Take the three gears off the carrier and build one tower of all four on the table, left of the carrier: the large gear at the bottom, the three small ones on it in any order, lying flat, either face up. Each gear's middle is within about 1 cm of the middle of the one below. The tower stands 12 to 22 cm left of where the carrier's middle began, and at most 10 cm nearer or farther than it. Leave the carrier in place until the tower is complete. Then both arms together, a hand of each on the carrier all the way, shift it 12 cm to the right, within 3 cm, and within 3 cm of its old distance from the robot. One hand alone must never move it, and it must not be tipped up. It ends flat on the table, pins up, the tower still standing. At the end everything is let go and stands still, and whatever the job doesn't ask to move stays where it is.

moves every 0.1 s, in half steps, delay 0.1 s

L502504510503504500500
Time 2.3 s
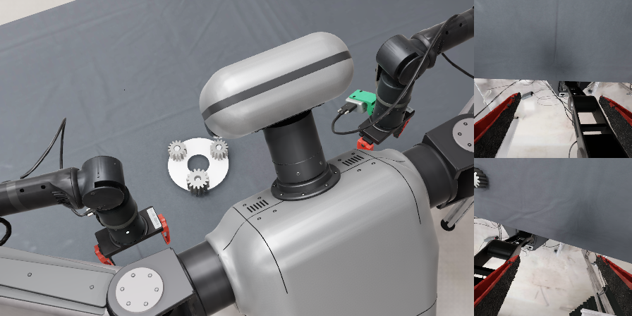C561 R574756397503599487573507567098 L459757342511599490589495546098

L503514538507512501500
L509528573513524501500
L524542605517536502500
L536552624521542503500
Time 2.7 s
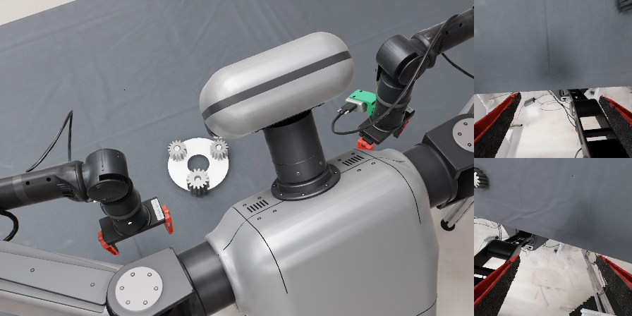C561 R574756397503599487573507567098 L460760352510599496593492535098

L551560635523548505500
L559564634523550505500
L569564627522548506500
L574558612520544507500
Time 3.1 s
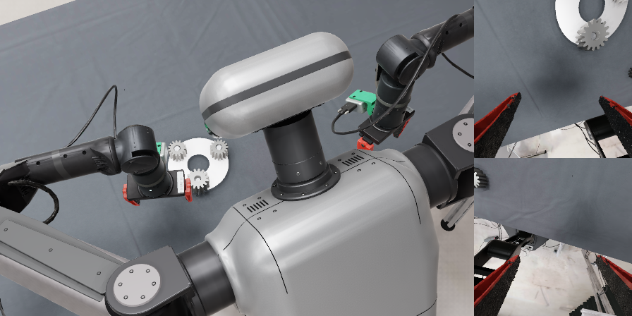C561 R574756397503599487573507567098 L467772378507599509600493502098

L571550591519538509500
L560538568515530508500
L542524540507518504500
L521508519503506503500
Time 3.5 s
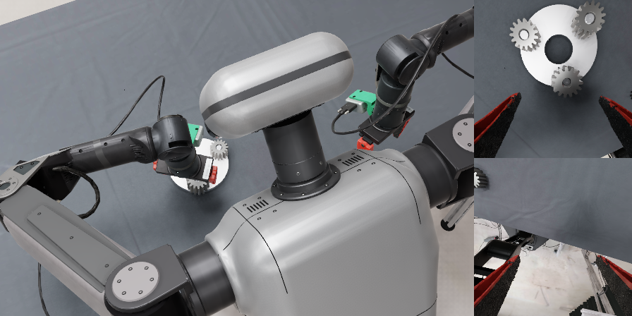C561 R574756397503599487573507567098 L478781394506598519598499479098

L507500507
hold
hold
hold
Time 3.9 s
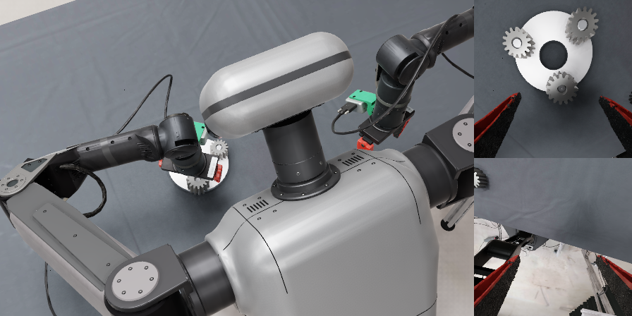C561 R574756397503599487573507567098 L480781396505598520597499477098

hold
hold
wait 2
L503510503500500500490
L507518504500500500490
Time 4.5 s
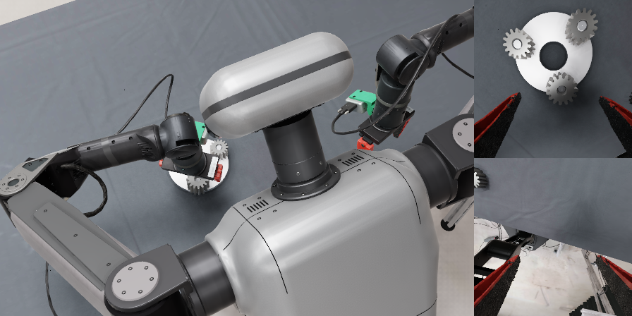C561 R574756397503599487573507567098 L480781396505598520597500477096

L510524501499500499486
L508524500499502499491
L506524500500502500489
L504524501500502500493
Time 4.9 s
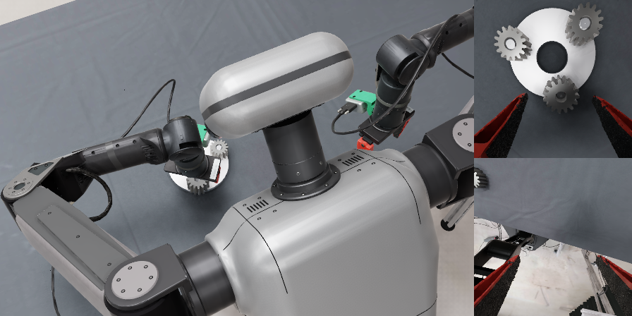C561 R574756397503599487573507567098 L481786397505598520597500477080

L506524500499502499491
L503524500500500500494
L504526498500500500492
L506526497499502499495
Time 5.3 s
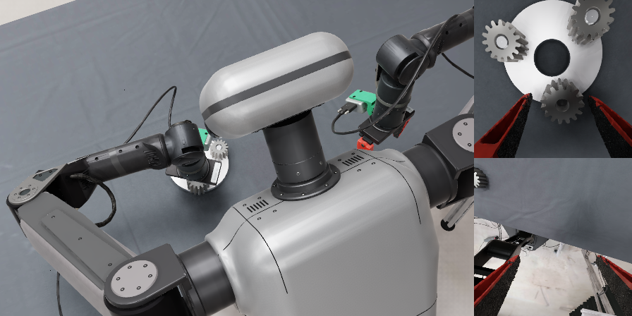C561 R574756397503599487573507567098 L481790397504598520597501478069

L504516498499502499460
L501506501501502499460
L501500501501502499460
L501500501501500499460
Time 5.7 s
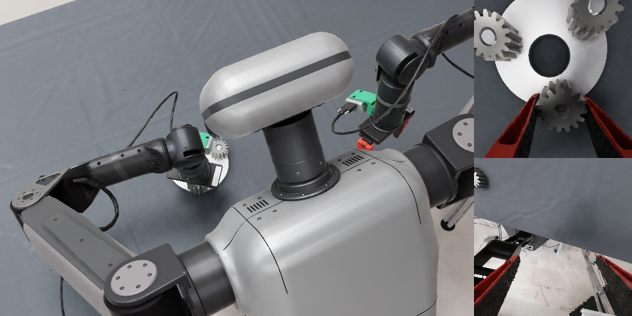C561 R574756397503599487573507567098 L481793397504598520597500477050

L501500501501500499460
L501500501501502499460
L501492501
L503484503
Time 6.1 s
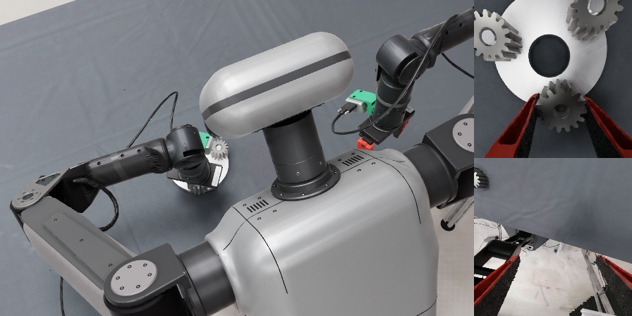C561 R574756397503599487573507567098 L481793397504598520597500477050

L501474501
L501464501
L497458503
L497458503
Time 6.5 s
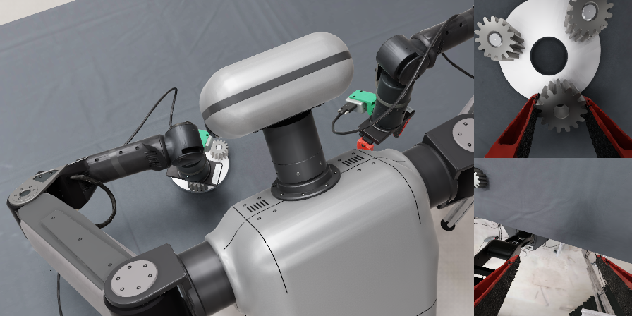C561 R574756397503599487573507567098 L481789396505598519597499477050

L497444503
L497432503
L496450507
L495476506
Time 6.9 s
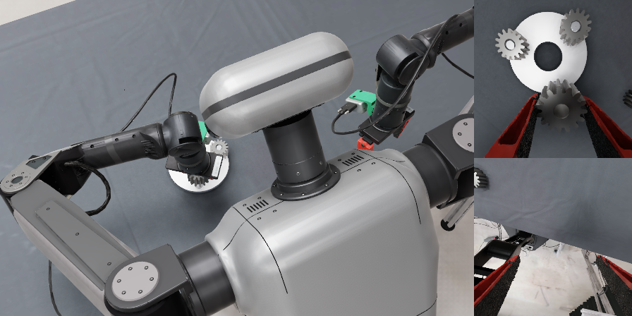C561 R574756397503599487573507567098 L482780396506598519597498477050

L497494500
L499494499
L499494499
L499494499
L499494501
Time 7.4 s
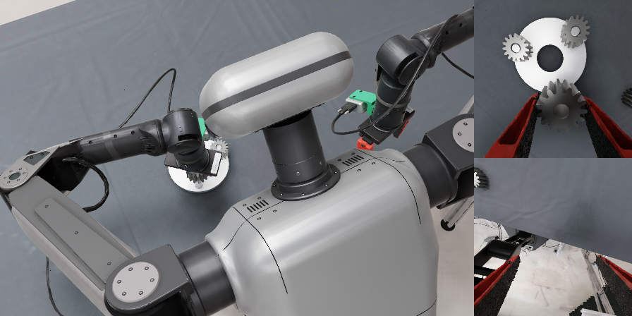C561 R574756397503599487573507567098 L481779397506598520597499477050

hold
hold
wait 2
L488508505
L450524517497500500490
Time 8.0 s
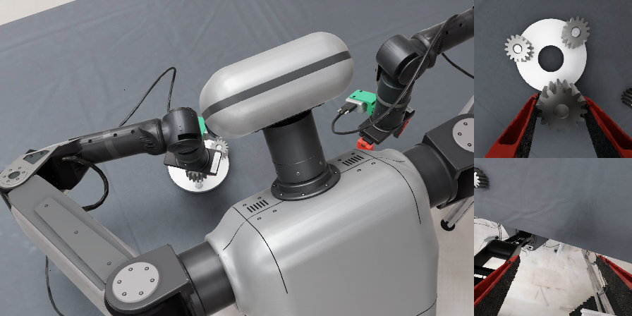C561 R574756397503599487573507567098 L481778397505598520597499476050

L397546528
L342562532497492500490
L317566523499490501490
L325556509500490503490
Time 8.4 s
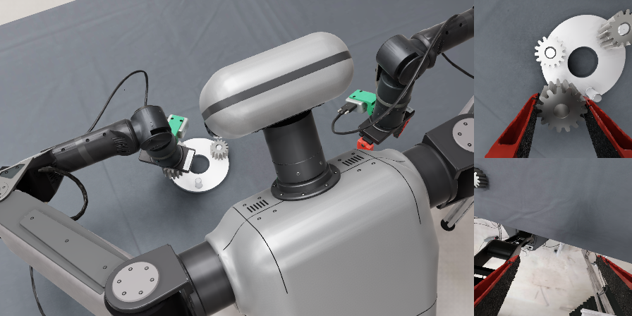C561 R574756397503599487573507567098 L459787403507598520596499473050

L375536498500492503490
L439518493499494501490
L486506498
hold
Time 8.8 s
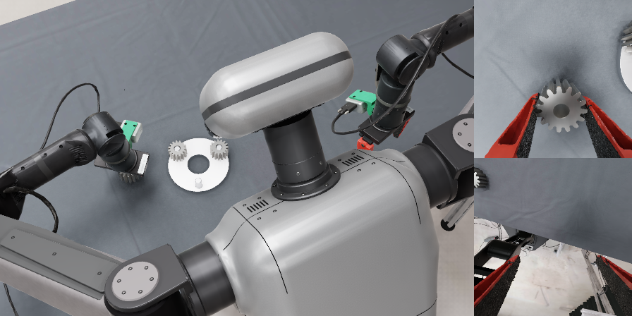C561 R574756397503599487573507567098 L443792403504598520597501478050

hold
hold
hold
hold
hold
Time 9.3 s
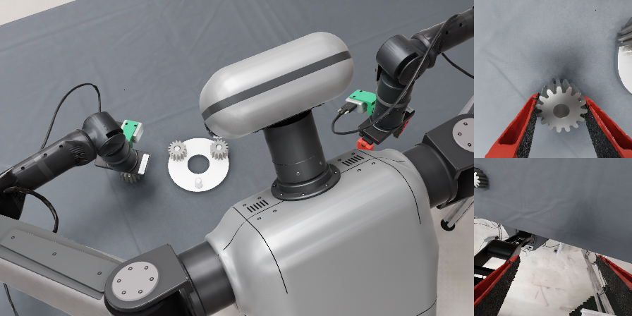C561 R574756397503599487573507567098 L443792403505598520597500477050

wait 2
L500506500
L500512500
L499516499
L500514500
L501510501
L501508501
